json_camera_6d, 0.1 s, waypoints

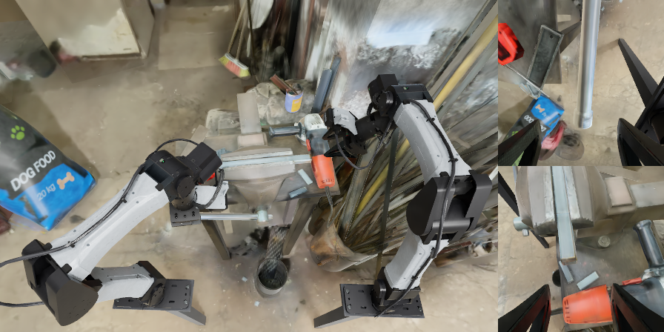R 214 -56 815, -69 34 64, 3 -87 50, 52. L -157 105 769, -10 35 93, 13 93 -34, 66. Camera 892, -1 -52 -86
{"right": {"position": [0.214, -0.056, 0.815], "rotation": [-0.723, -0.367, -0.586, 0.034, -0.866, 0.499], "gripper": 0.052}, "left": {"position": [-0.157, 0.105, 0.769], "rotation": [0.987, -0.085, 0.136, 0.127, 0.933, -0.338], "gripper": 0.066}}

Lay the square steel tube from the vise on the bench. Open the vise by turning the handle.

{"right": {"position": [0.198, -0.048, 0.815], "rotation": [-0.684, -0.342, -0.645, -0.067, -0.850, 0.522], "gripper": 0.052}, "left": {"position": [-0.155, 0.115, 0.773], "rotation": [0.989, 0.001, 0.149, 0.053, 0.931, -0.362], "gripper": 0.066}}
